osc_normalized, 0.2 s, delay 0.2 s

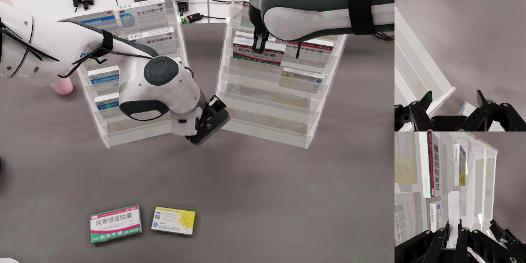R 544 -142 283, 23 -7 -97, -93 27 -24, 18. L 446 -9 54, 21 -28 -94, -53 77 -35, 89. Camera -23 2 799, 52 3 -86, 0 -100 -4

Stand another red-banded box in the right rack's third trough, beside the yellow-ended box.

[0.000, 0.007, 0.001, 0.000, 0.000, 0.000, 0.60, 0.000, 0.000, 0.000, 0.000, 0.000, 0.000, -0.99]
